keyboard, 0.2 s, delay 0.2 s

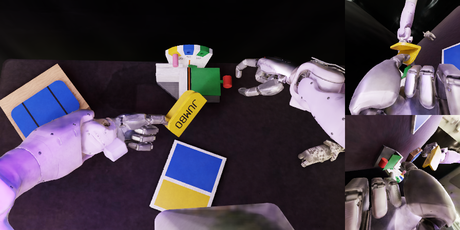R 193 928 414, -68 72 -16, 2 -20 -98, 38, tips -58 -71 199, -53 -116 198, -28 -77 100, -9 -79 93, 10 -87 83. L -4 889 290, 98 -16 -7, 17 98 13, 5, tips -42 89 190, -43 101 190, -23 75 103, -3 77 97, 16 85 87. Camera 1050, 0 95 33, 100 0 0

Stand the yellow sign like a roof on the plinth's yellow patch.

R> a20 r35 s21 k8 q1 j15 x18 thumb 2 -4 -1 index 2 4 -1 L> a1 r6 s1 i1 e3 j1 x5
